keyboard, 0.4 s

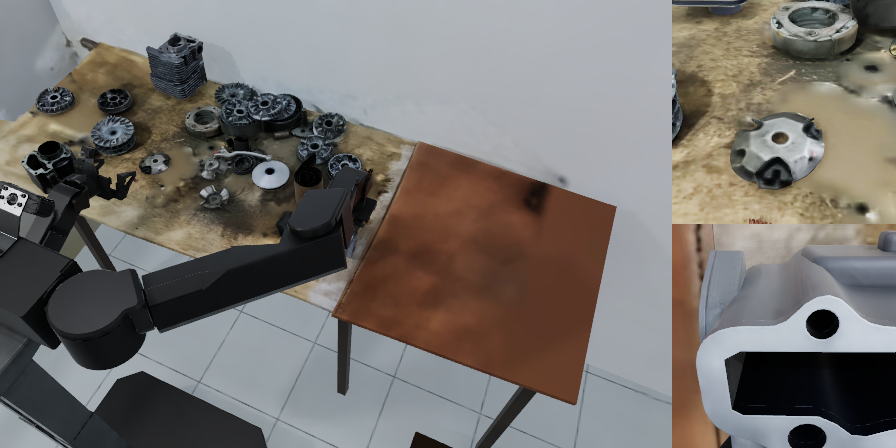R 40 1099 815, 0 100 0, -91 0 41, 28. L -577 1068 979, 38 33 87, 91 3 -41, 99. Camera 1189, 0 80 60, 100 0 0

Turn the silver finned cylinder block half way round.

R> f1 s1 x28
